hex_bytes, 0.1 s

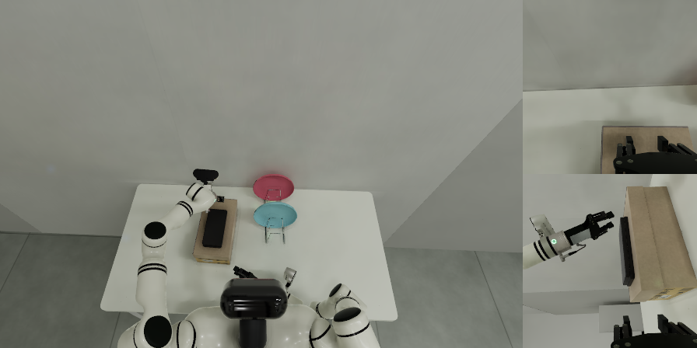R -70 1185 350, -87 0 50, 1 100 0, 41. L -179 1144 653, 3 89 46, 100 0 -7, 37. Camera 1300, 2 82 57, 100 -2 0

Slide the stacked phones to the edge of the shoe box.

7FC7FC80280080080068E8037FE7FD800800800764
